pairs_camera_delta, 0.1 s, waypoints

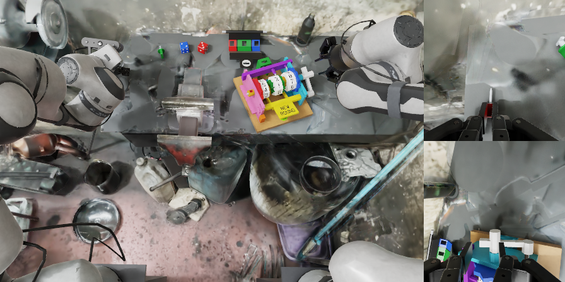R 347 -238 943, -14 -4 99, 30 95 9, 38. L -337 -262 1092, 9 -24 97, 99 15 -6, 10. Camera 922, 1 -39 -92

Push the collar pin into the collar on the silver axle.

R: position x=+0 y=+0 z=+0 rotation rx=-0.3 ry=+0.3 rz=+0.5 grip=-1 | L: position x=+0 y=+0 z=+1 rotation rx=+0.0 ry=-0.1 rz=+0.0 grip=-10
